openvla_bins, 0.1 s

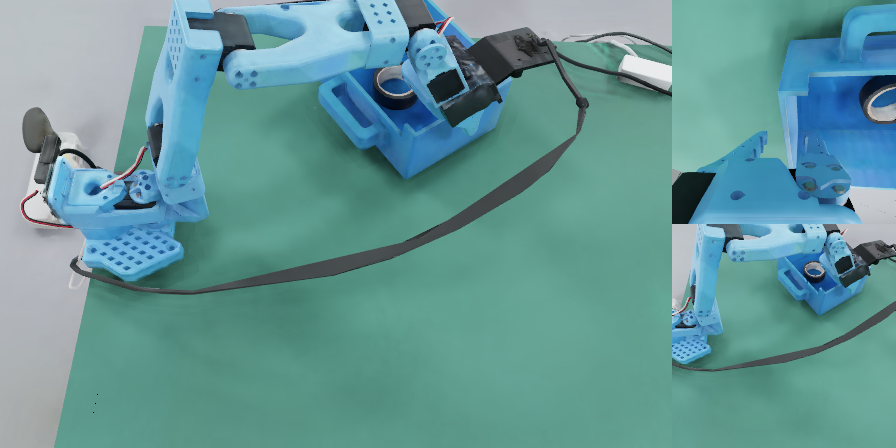R 115 -101 639, 38 33 86, -49 -72 49, 29. Camera 583, 0 -48 -88

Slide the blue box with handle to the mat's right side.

128 128 128 128 128 128 65
